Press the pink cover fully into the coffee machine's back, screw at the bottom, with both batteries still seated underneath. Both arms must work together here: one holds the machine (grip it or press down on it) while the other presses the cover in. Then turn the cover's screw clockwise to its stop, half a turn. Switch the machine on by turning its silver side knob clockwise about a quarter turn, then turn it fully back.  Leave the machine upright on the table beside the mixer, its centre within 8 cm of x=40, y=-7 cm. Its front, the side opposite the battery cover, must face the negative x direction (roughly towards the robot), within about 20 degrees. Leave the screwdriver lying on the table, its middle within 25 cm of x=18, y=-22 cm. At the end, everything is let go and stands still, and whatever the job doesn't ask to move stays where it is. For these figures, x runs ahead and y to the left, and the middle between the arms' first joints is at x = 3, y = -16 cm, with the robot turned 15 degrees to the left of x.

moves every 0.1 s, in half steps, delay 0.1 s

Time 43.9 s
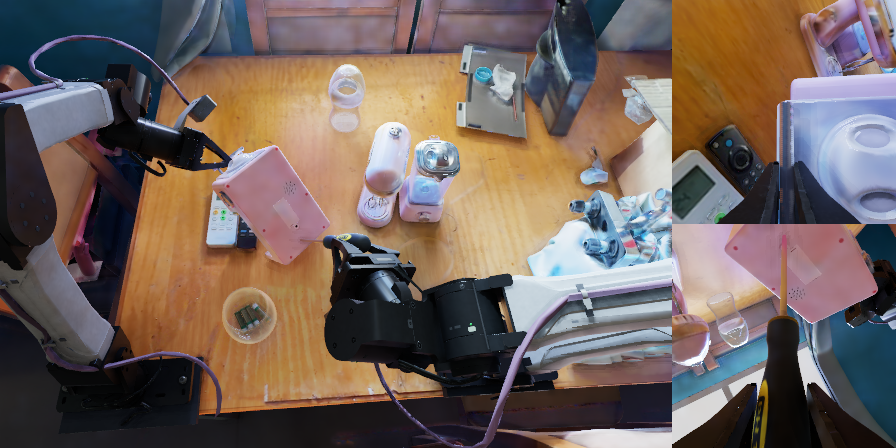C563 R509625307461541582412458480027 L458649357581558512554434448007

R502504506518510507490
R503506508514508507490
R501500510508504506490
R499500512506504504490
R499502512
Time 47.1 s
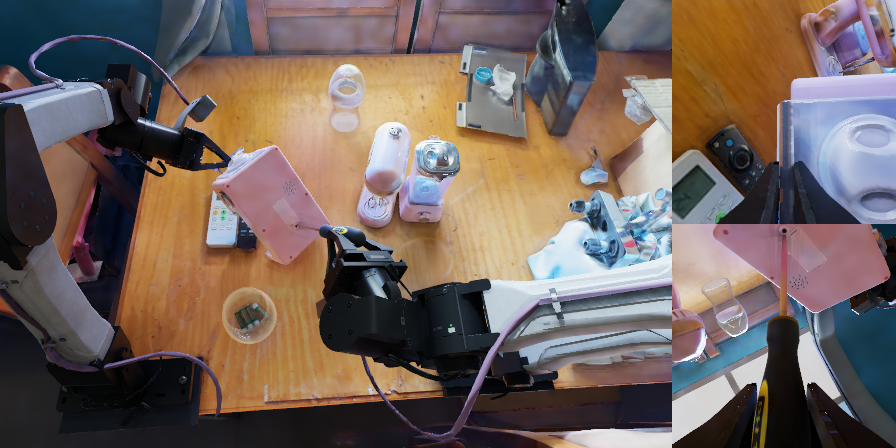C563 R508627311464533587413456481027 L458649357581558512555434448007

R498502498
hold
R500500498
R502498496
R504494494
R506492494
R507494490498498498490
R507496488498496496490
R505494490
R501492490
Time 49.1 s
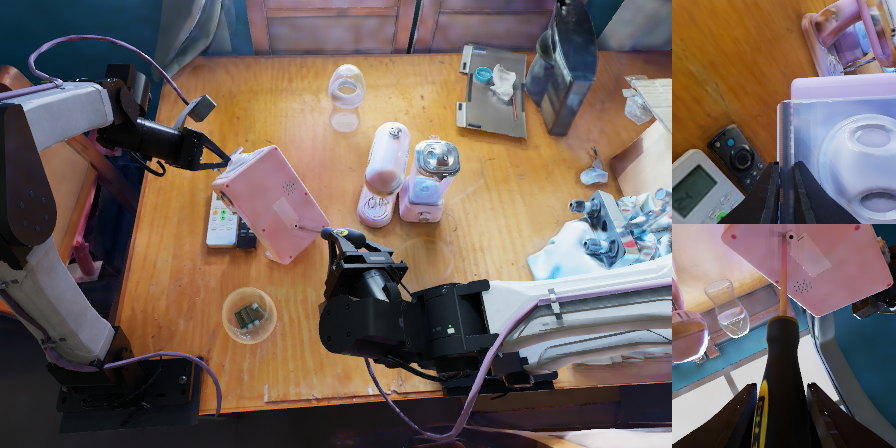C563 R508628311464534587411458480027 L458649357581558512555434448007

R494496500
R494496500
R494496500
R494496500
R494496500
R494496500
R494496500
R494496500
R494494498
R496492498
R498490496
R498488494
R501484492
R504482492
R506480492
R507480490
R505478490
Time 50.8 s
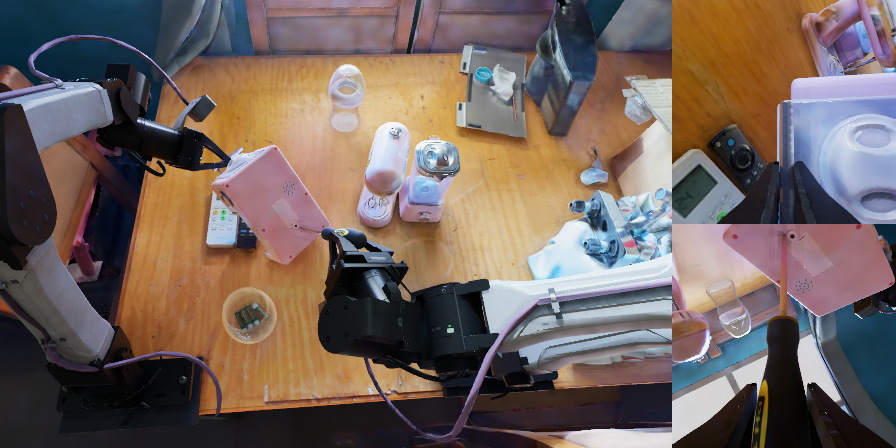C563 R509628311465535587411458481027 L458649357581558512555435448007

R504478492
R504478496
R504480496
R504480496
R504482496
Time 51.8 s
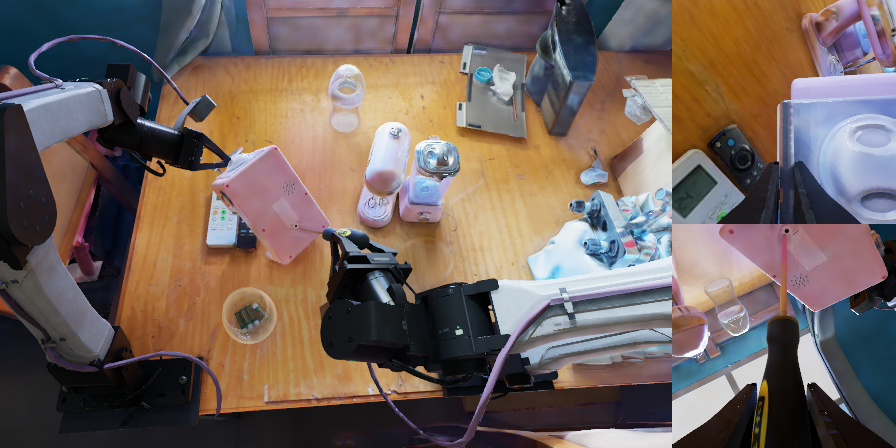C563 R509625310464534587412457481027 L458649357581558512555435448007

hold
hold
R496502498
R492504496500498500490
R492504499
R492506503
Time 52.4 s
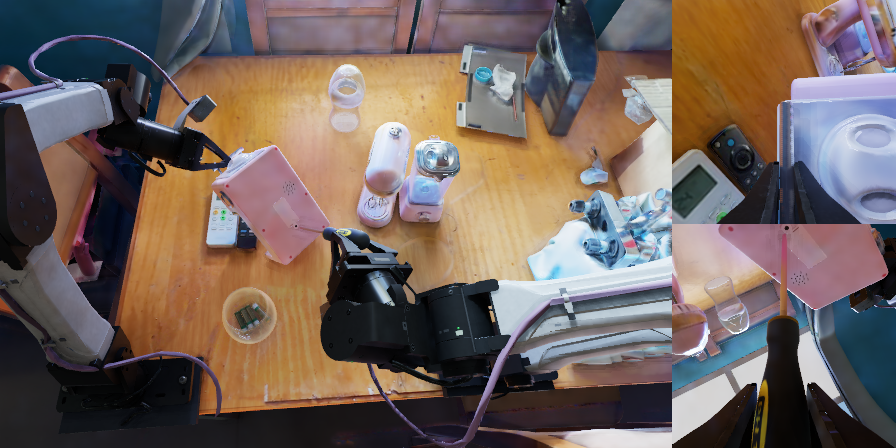C563 R509625310464534587412456481027 L458649357581558512555435448007

R492506505
R492508507
R492512505
R494514506
R496514506
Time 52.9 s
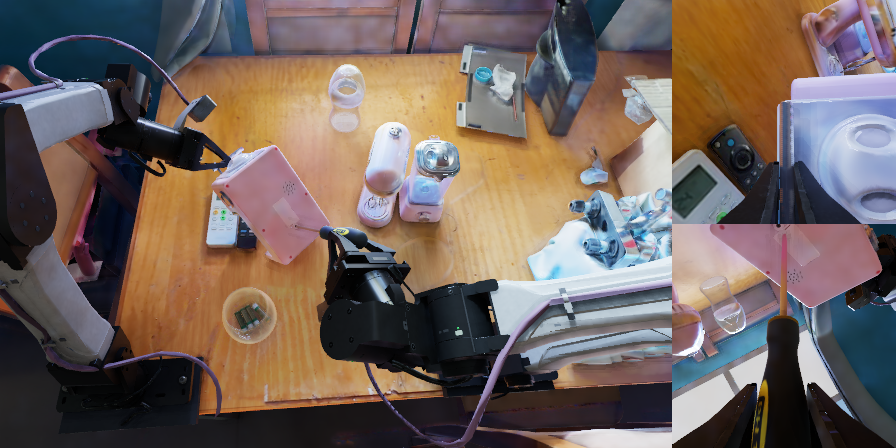C563 R508624310463533587413455480027 L458649357581558512555435448007

R496514504
R498516504
R498516504
R498516502
R498514500
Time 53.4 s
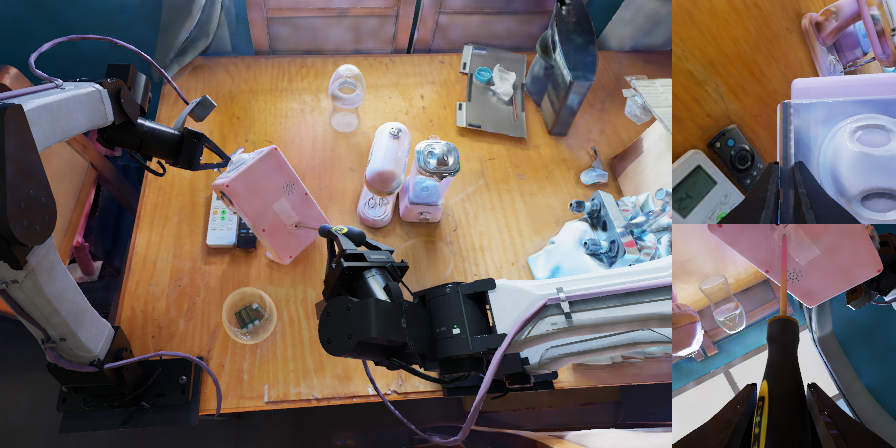C563 R508624311464533587413455480027 L458649357581558512555435448007

R500512500
R500508500
hold
hold
hold
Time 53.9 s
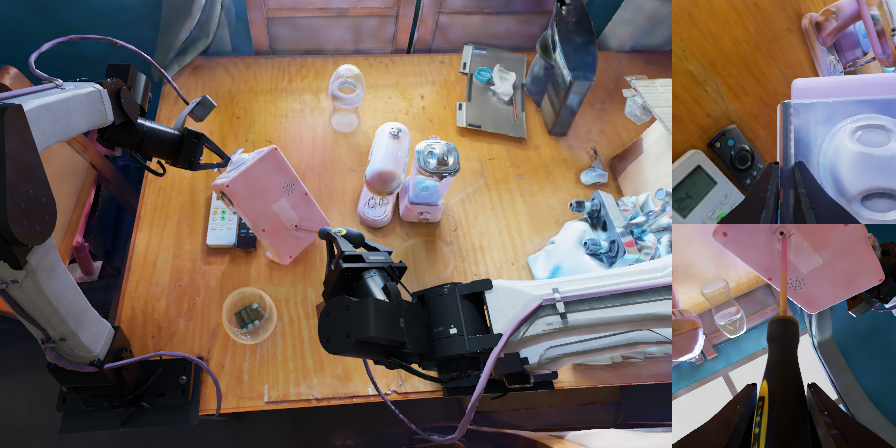C563 R507626310463534587412456480027 L458649357581558512555435448007

hold
hold
R502502502
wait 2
R498500502
R498500504
R498500504
R498502502500502500490
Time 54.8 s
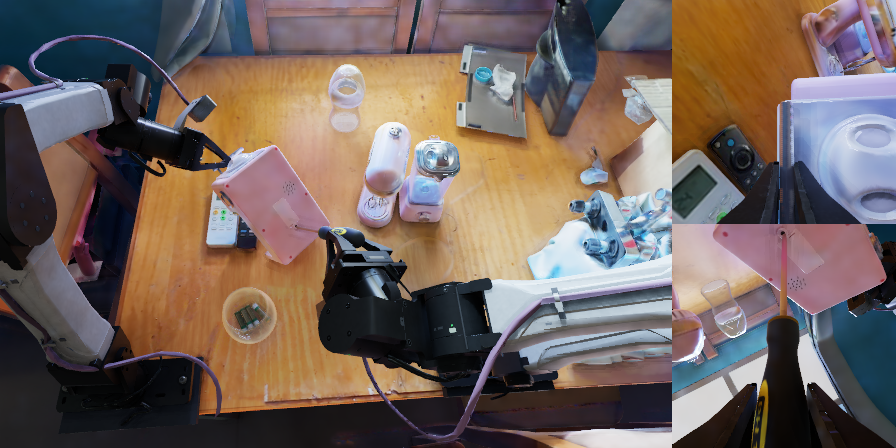C563 R507626311463534587412456480027 L458649357581558512555435448007

hold
R498502502
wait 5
R498500502
hold
hold
hold
R494506506496504504490
R494506506494508506490
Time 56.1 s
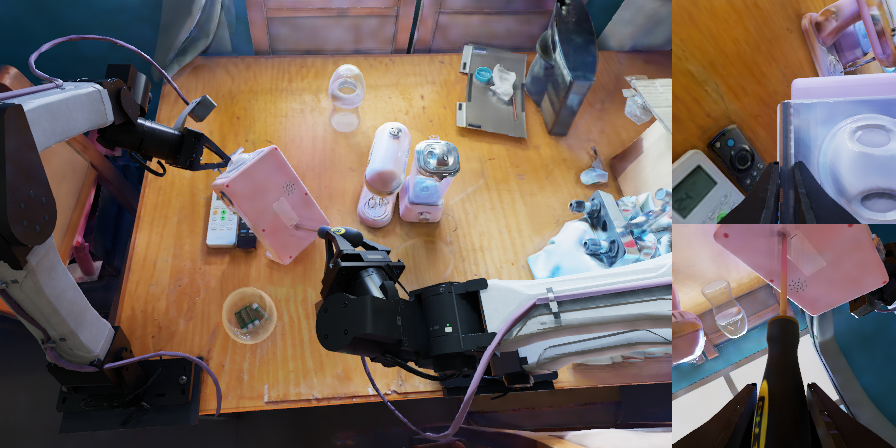C563 R507627311464534587412457481027 L458649357581558512555435448007

R496506506489512509490
R500502502487514511490 L504498498
R502502502487516513490 L504498498
R504502502487516513490 L504498498
R504502502487516515490 L504498498
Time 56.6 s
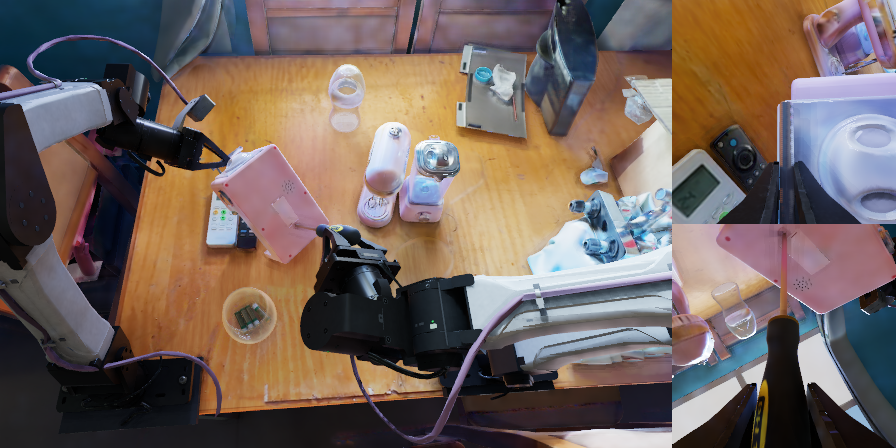C563 R507627312470537588412453490027 L457649357580558513555435448007

R504500502487516515490 L504498498
R504500502487516515490 L504498498
R504500502487516515490 L504498498
R502502502487516515490 L504498498
R500504502489516515490
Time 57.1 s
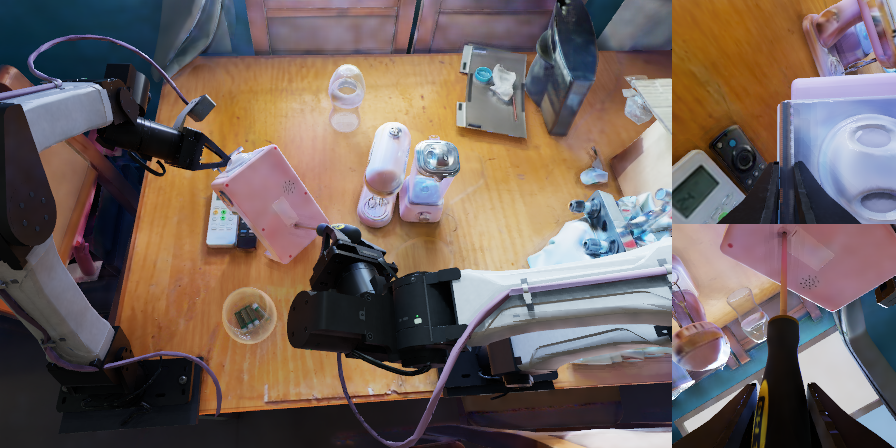C563 R507627313476541588415447501027 L458649357581558512555435448007

R500502500489516515490
R500502500487518517490
R500502498487518517490
R500502496487518517490
R500504496487518517490
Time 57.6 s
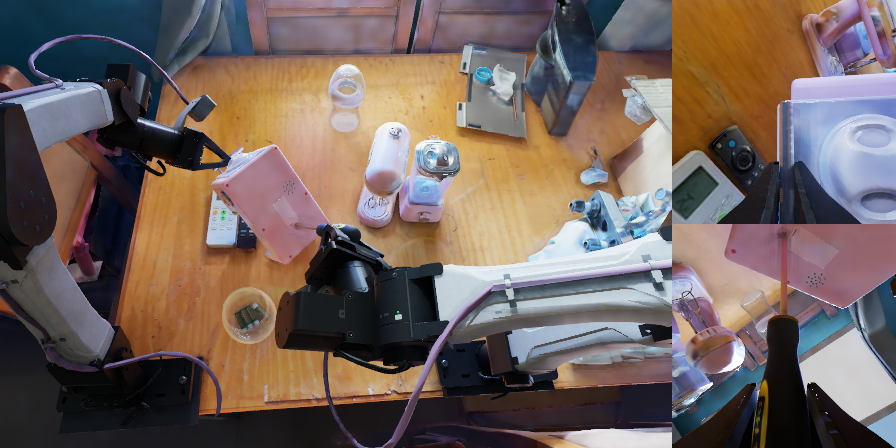C563 R507627312482545588419443512027 L458649357581558512555435448007

R500504496487518519490
R500502496489514515490
R500502496491508513490
R498504498493504510490
R496504500496502508490
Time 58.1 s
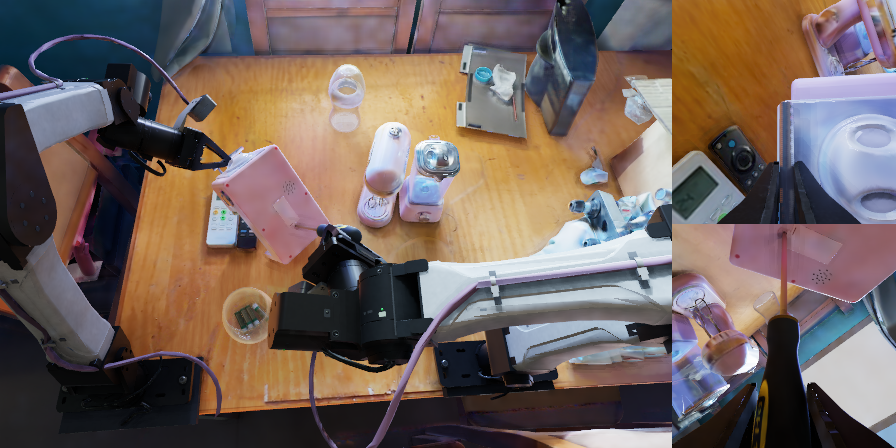C563 R507627312485547587423440520027 L458649357581558512555435448007

R500500500500500500490
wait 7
R500500500492512507490
R500500500485524517490
R498502502478534525490
R500506502474540530490
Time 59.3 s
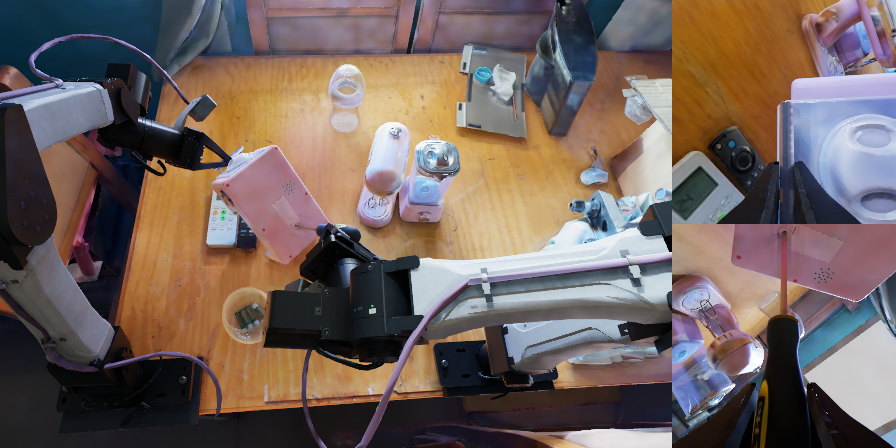C563 R507627312490551586426439528027 L458649357581558512555435447007

R502508502474544534490
R502508502474546536490
R502508500474546538490
R500506500474546538490
R500506500474546536490
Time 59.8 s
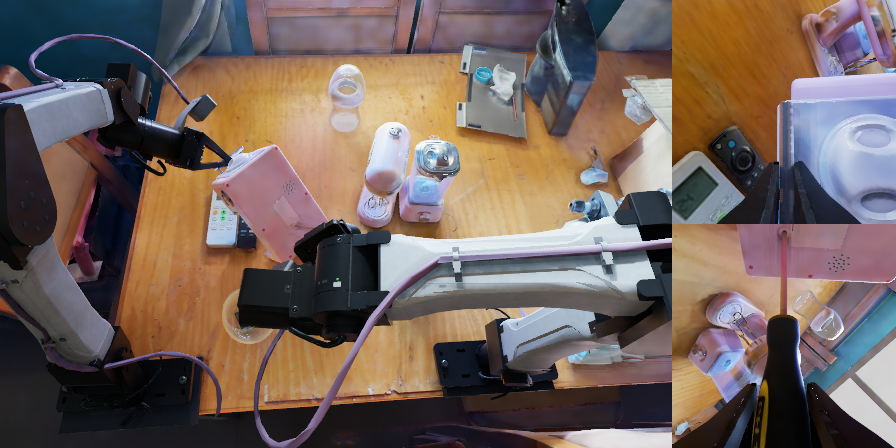C563 R508627312501564577447435554027 L458649357581558512555435447007

R498504500476546537490
R498504500476546537490
R496504500476548535490
R496502500476546535490
R494504502478546535490
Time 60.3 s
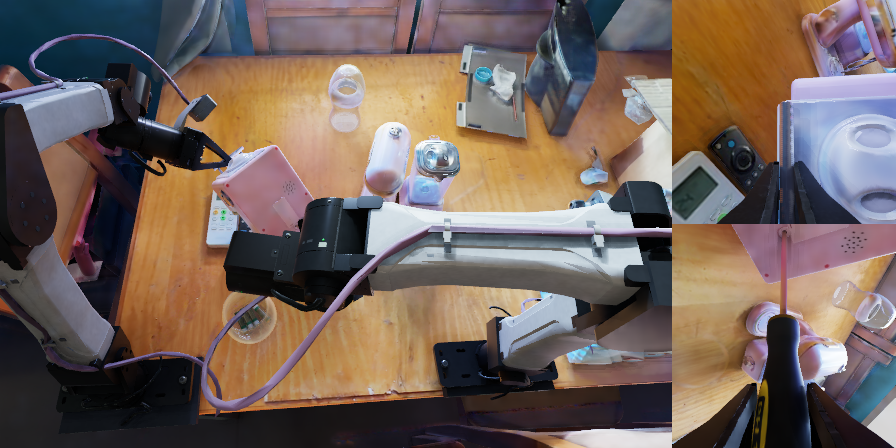C563 R508628312508577563476440576027 L458649357581558512555435448007

R494506504478546535490
R492504503478546533490
R490504505478546533490
R490504505478546531490
R490502505480546531490
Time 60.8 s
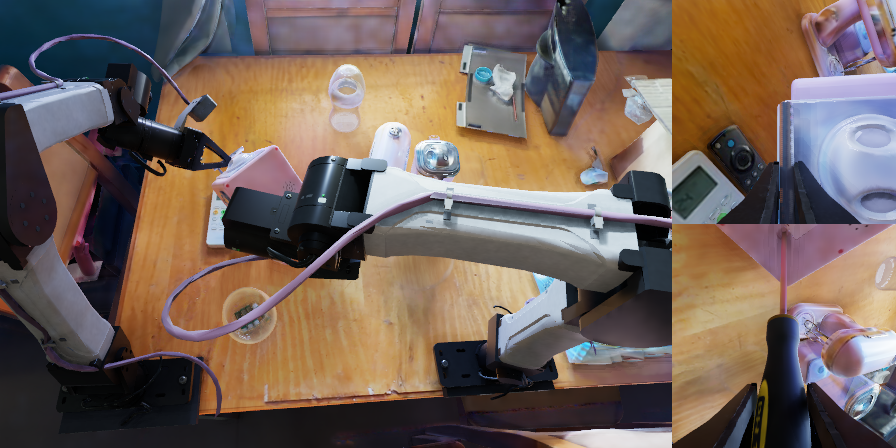C563 R509629312509588547507452588027 L458649357581558512555435448007

R490502505480546531490
R490502507480546531490
R490502507480546533490
R492502507480546533490
R492500507480546533490
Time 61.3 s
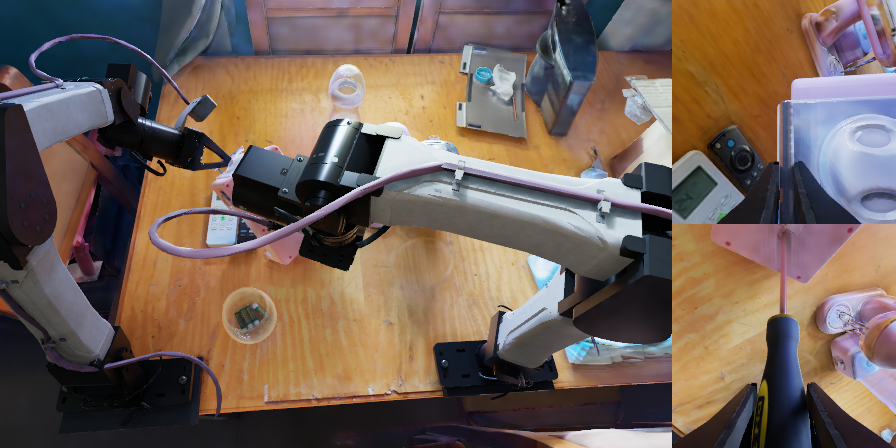C563 R509629311504595530537470588027 L458649357581558512555435448007

R491500509480546533490
R491498509480546533490
R493498510480546531490
R493498510480546531490
R493500510482548531490
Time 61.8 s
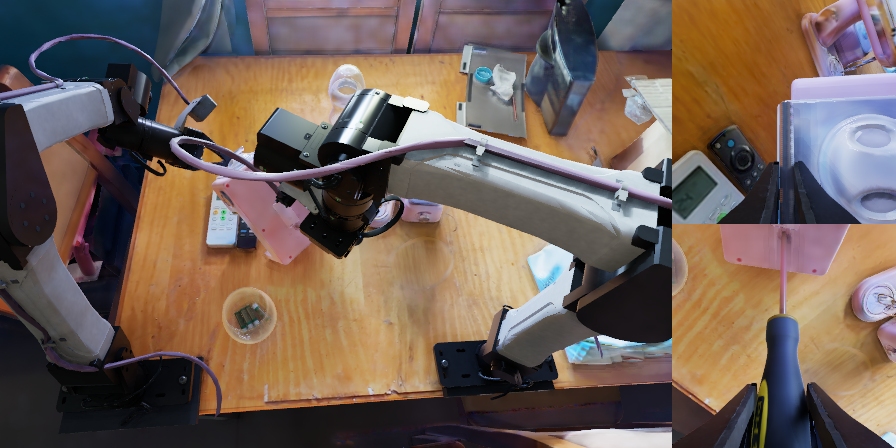C563 R508629310494599513562493578027 L458649357581558512555435448007

R493500510482548531490
R493500510482548531490
R495498512482546531490
R495498512482546531490
R495500514482546531490
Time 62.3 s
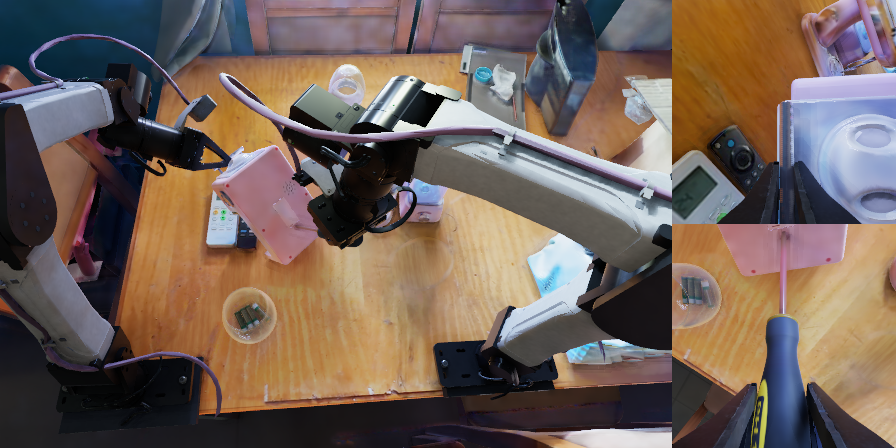C563 R508629310479598501580517558027 L458649357581558512555435448007

R495500514480546529490
R493500516480546529490
R493500516480548529490
R495500514482548527490
R495500516482548527490
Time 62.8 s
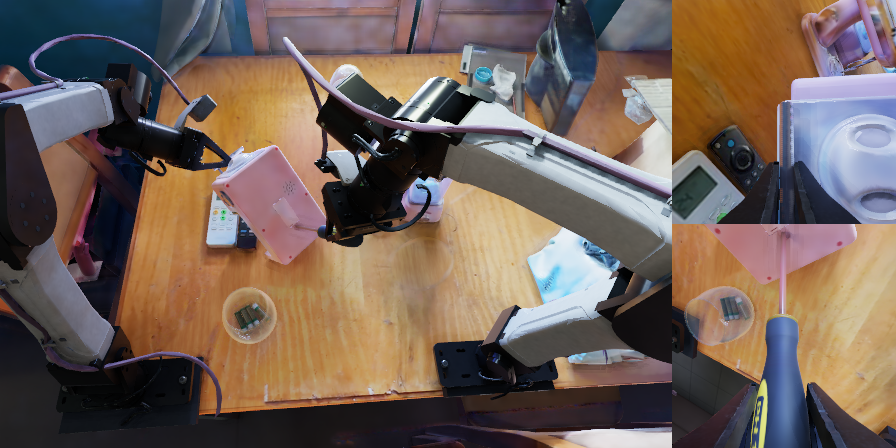C563 R507629309462592492587538531027 L458649357581558512555435448007

R495502516480546527490
R495502518480546527490
R495502518480546527490
R495502518480548527490
R497504518480548527490
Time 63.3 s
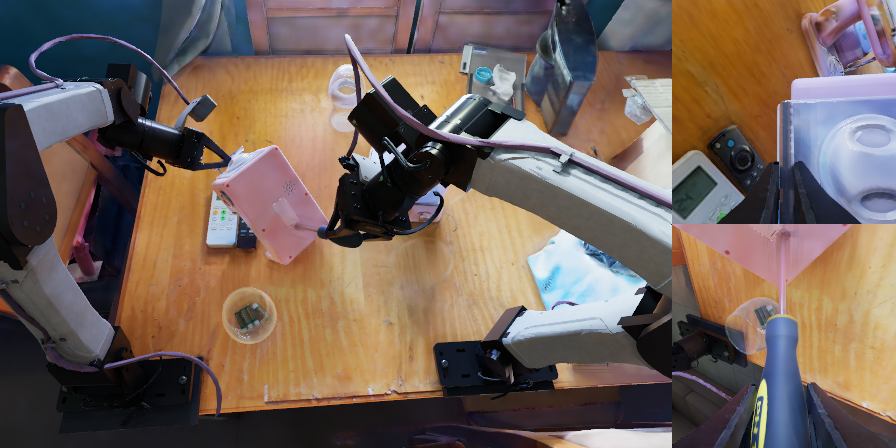C563 R507629309445583490583555500027 L458649357581558512555435448007

R497504518487536517490
R497502518493524510490
R497502520500516504490
R499506518504510502490
R500500500500500500490
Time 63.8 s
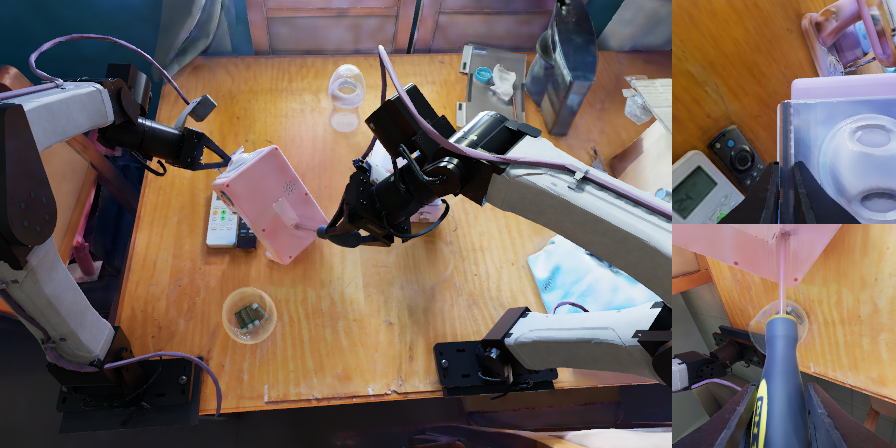C563 R506629309438578491579560485027 L458649357581558512555435448007

hold
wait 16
R500500500494510506490
R500502502487520513490
R500502500481530519490
R500502500477536523490
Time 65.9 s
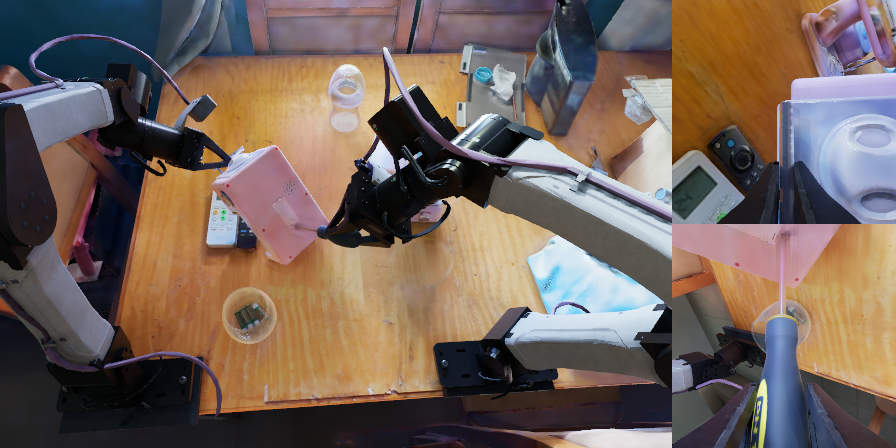C563 R507629309435575492575563481027 L458649357581558512555435448007

R498500502481528517490
R498500504485520511490
R496502506490514505490
R496504504492510503490
R500500500500500500490
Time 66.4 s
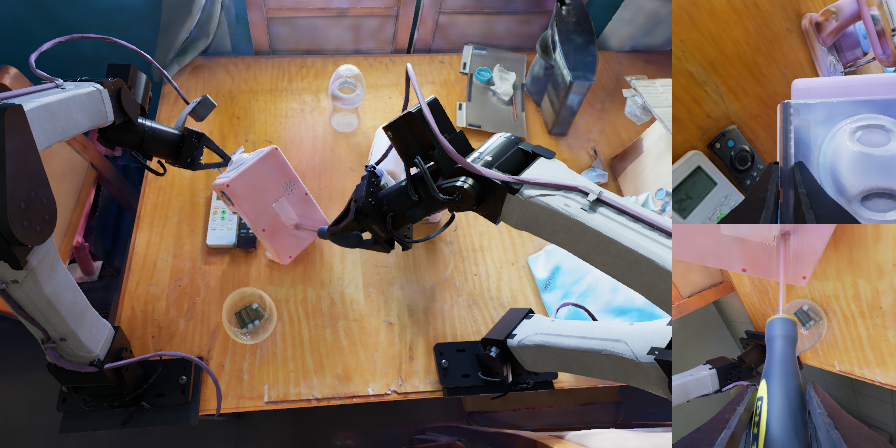C563 R506629309430571494569566470027 L458649357581558512555435448007

hold
hold
hold
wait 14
R500500500504492494490
R500500500511482489490
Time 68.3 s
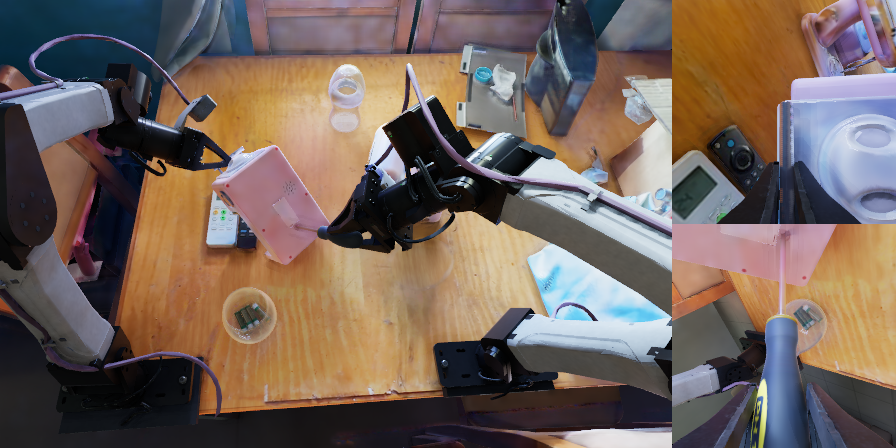C563 R507629309430571494570566471027 L458649357581558512555435448007

R500500500517474483490
R500502498523468479490
R502502500527466478490
R502502500527466478490
R502502500527464478490
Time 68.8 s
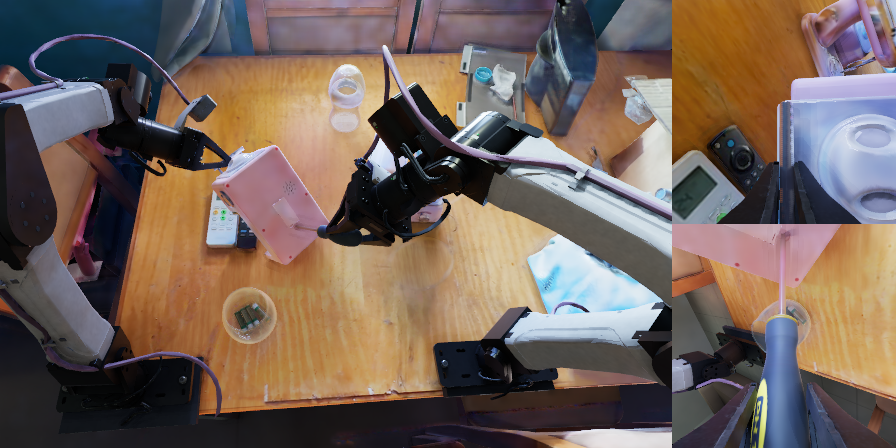C563 R507629309440579490580559489027 L458649357581558512555435448007

R502502500529464480490
R504502500523472485490
R502502502517482491490
R502500502506494498490
R500500502502502502490
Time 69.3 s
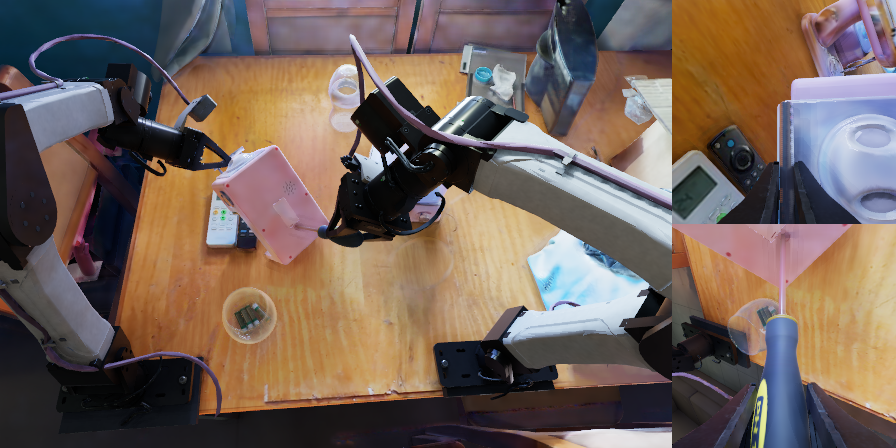C563 R507629309447584490584553506027 L458649357581558512555435448007

R500496500
R500496496
R502494494
R504492494
R504490492
R504488492
R504488492
R504490492
R504490492
R504490492
R504490492
R502494494
R500498496
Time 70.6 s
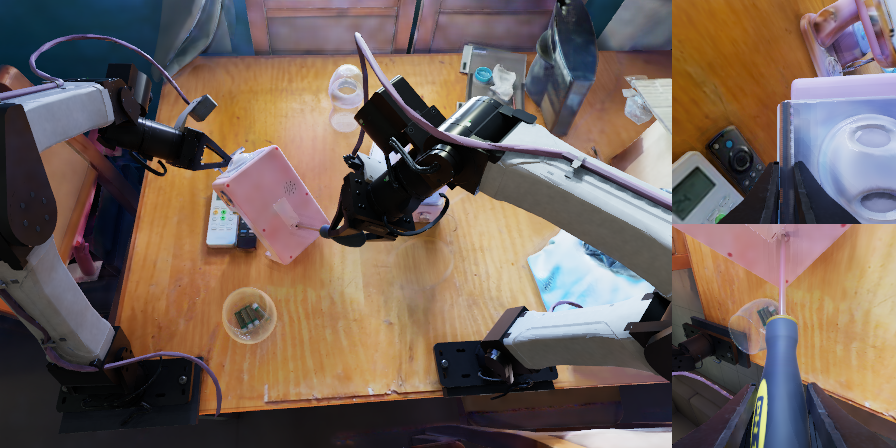C563 R508628309447585494585553505027 L458649357581558512554435447007

R496502494
R496504494
R496504494
R496504494
R496504494
R498504496
R498502498
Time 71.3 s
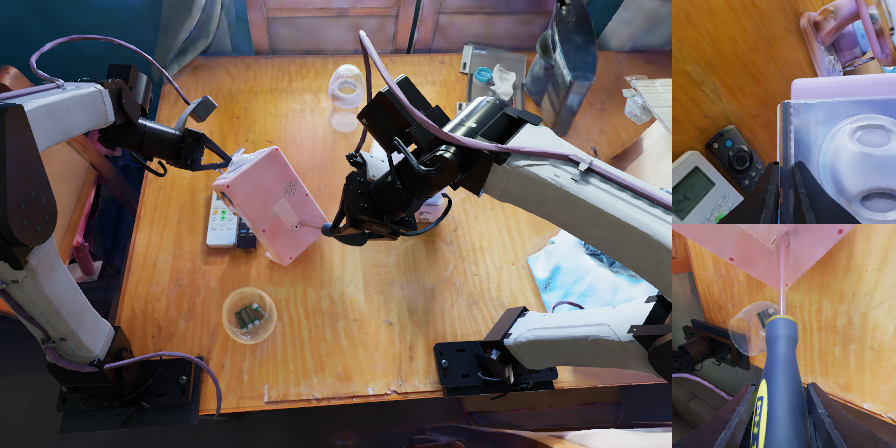C563 R508628309447584493584554505027 L458649357581558512554434447007

hold
hold
hold
hold
hold
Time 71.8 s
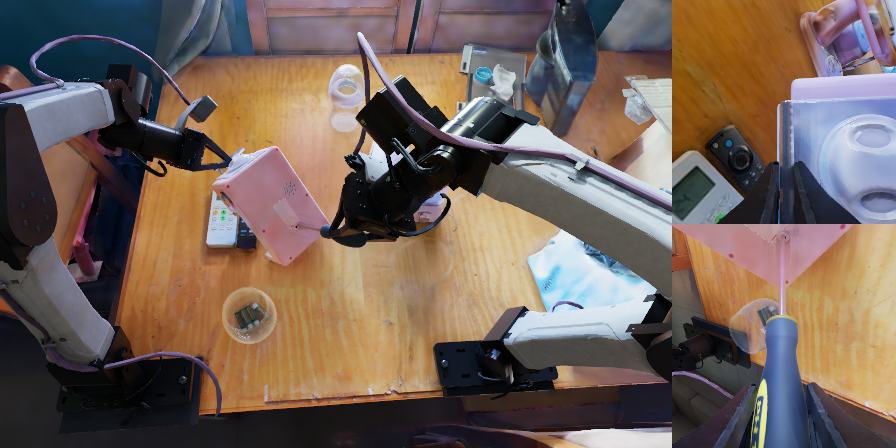C563 R508628309447584492584554505027 L458649357581558512554434447007

R502498498
R502496498
R504494496
R506492494
R508488493
R511486491
R511484491
R511480491
R510480493
R508480495
R506480494
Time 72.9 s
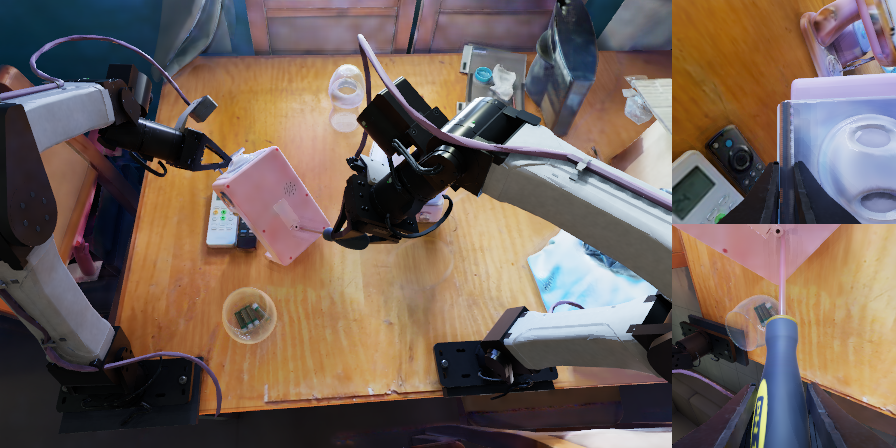C563 R509628308448585491585553504027 L458649357581558512554434448007

R504480494
R504480496
R502482498
R500488500
R500494500
